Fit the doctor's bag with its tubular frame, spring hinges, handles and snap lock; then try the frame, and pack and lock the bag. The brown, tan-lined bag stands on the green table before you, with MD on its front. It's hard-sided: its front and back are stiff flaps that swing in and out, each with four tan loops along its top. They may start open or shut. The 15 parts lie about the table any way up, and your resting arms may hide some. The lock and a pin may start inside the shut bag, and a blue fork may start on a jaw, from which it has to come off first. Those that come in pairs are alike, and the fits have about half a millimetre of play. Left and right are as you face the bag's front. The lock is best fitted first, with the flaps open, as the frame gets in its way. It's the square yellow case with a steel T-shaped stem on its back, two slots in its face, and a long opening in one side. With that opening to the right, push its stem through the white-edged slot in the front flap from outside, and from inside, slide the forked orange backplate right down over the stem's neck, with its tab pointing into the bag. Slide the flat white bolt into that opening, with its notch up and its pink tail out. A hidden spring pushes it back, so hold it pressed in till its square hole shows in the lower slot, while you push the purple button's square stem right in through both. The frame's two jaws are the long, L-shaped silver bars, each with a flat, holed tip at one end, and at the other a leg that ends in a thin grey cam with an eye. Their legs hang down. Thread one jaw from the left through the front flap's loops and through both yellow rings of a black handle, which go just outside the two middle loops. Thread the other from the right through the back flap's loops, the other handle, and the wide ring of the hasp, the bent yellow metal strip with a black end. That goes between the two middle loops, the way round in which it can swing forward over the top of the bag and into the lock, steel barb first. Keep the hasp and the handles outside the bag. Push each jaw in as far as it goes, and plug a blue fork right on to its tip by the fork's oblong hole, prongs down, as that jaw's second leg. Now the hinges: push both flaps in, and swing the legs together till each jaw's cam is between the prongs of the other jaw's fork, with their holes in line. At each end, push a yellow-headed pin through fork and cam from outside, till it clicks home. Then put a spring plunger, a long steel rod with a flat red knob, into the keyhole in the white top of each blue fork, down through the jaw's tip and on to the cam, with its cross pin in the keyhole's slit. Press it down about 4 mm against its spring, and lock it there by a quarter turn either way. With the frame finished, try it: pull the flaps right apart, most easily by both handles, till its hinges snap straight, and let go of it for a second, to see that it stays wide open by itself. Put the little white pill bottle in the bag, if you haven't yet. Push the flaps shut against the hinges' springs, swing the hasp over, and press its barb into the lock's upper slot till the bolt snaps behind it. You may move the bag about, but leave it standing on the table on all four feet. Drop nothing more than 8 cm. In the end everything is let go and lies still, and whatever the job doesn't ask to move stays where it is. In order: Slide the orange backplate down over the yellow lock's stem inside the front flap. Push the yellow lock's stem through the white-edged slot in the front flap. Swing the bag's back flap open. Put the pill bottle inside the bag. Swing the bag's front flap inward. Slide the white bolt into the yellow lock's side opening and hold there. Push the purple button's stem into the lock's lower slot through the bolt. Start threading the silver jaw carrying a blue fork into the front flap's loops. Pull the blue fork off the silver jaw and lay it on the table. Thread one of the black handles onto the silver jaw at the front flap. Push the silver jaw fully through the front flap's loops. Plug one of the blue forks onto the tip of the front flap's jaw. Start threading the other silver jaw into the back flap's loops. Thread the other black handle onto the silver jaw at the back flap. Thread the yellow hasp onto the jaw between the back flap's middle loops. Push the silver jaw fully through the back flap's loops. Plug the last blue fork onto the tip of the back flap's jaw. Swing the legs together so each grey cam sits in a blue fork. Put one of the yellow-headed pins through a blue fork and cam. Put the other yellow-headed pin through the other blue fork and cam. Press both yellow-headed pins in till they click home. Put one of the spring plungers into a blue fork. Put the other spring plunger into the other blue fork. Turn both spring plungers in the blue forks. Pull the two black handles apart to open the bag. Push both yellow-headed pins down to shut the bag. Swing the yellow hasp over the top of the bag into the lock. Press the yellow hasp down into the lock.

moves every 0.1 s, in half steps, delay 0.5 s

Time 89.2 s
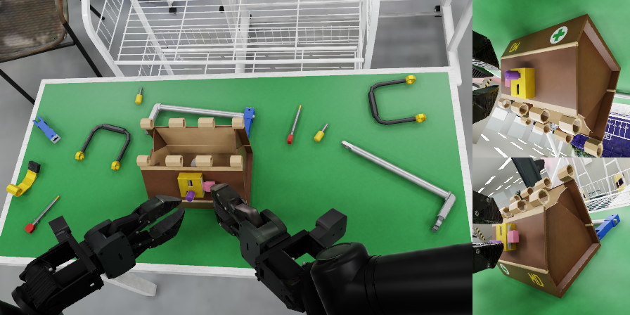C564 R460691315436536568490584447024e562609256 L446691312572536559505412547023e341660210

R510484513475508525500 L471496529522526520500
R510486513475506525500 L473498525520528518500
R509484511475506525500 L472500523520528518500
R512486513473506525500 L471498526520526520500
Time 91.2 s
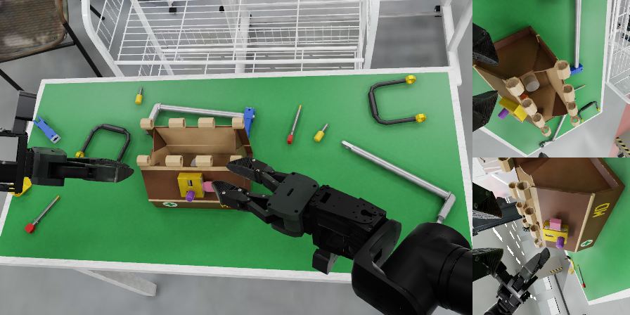C564 R466673319415520549447465423036e572613239 L420691332576564512558442442035e336637258

R507488507473506525500 L501516546520528518500
R507488507473504525500 L501518546520528518500
R507488509473504525500 L505518544518528518500
R509486509474506523500 L507518541518526518500
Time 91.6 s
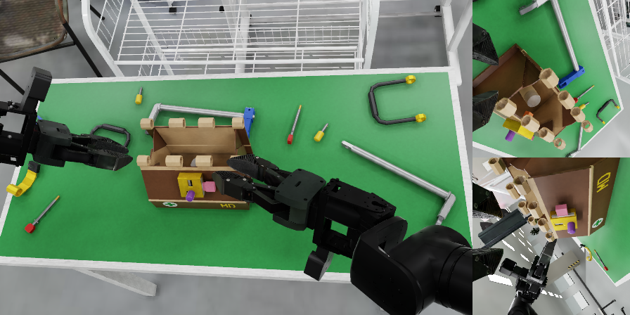C564 R467670321414513549453440435036e572614239 L418693342569572507551459424036e341634267

R507486507475506525500 L509516541518526518500
R507486507473504525500 L509518541518526518500
R507488507473504525500 L511516541520528518500
R505486509473504525500e501512494 L510516537520528518500
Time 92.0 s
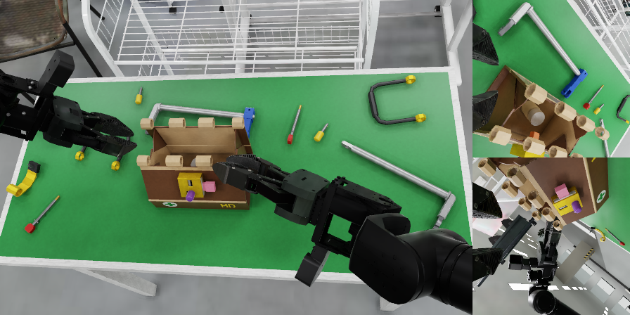C564 R468668322414508550463422449036e572614238 L418697350561579505540475412036e346631274

R505488507473504525500e501512492 L512514533518526518500
R509486509473506525500 L514514531518526518500
R507492505485504514500 L518512530518528518500
R504498502 L517512528518528520500
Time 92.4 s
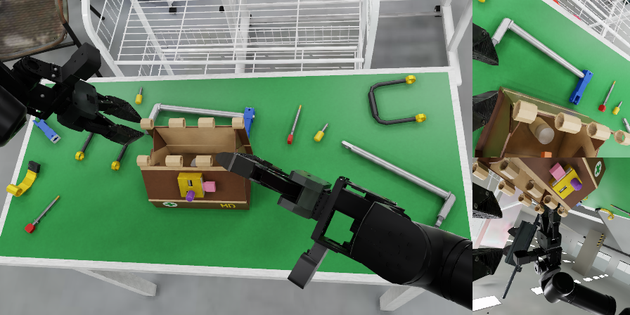C564 R470664324415501553480407469036e572615238 L421700360550586506520495402036e354629280

L517510526520526520500
L517510526520526518500
L523510528511516511500
L527510525504506504500
